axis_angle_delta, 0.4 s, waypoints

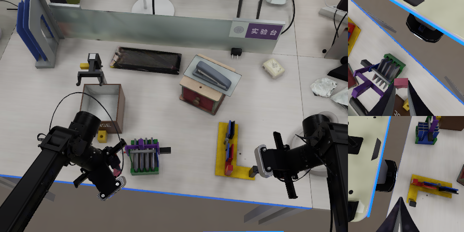R 215 -231 173, -4 63 -78, 100 6 0, 0. L 228 168 149, -5 -39 -92, -55 78 -30, 21. Camera 1 0 953, 44 0 -90, -1 -100 -1

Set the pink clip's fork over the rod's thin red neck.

right position: 0.0 0.0 0.0; rotation: -0.05 -0.99 0.14 0.1
left position: 2.1 5.1 0.5; rotation: -0.38 0.60 0.70 25.6; gripper: 0.0
